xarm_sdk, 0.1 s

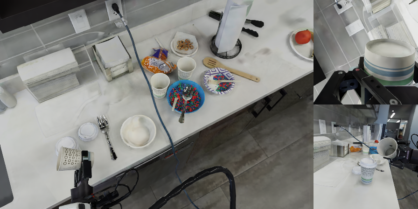R 410 362 172, 99 14 -2, -8 48 -87, 68. Camera 169 91 1052, 45 0 -89, -1 -100 0
arm.set_servo_cartesian([409.9, 361.7, 171.9, -91.0, 29.0, -82.4])
arm.set_gripper_position(657)

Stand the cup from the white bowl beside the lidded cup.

arm.set_servo_cartesian([396.1, 386.4, 164.6, -89.4, 43.6, -80.4])
arm.set_gripper_position(659)
